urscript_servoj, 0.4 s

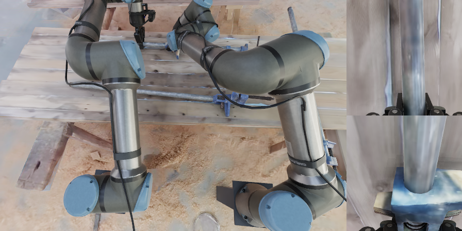R joints -61 -146 -60 -46 118 123, 766 111 36, -1 52 -85, -100 0 1, 41. L joints -83 -154 -31 -109 92 97, 762 265 32, -43 -3 -90, -90 1 43, 26. Camera 67 -1 758, 36 7 -93, 8 -100 -4
servoj([-1.0707, -2.5467, -1.0534, -0.8043, 2.0590, 2.1500]) # right
rq_move(137) # right
servoj([-1.4536, -2.6914, -0.5392, -1.9087, 1.6109, 1.6852]) # left
rq_move(180) # left

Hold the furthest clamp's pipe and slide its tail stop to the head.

servoj([-1.1035, -2.5222, -1.0998, -0.8002, 2.0647, 2.1164]) # right
rq_move(251) # right
rq_move(255) # left
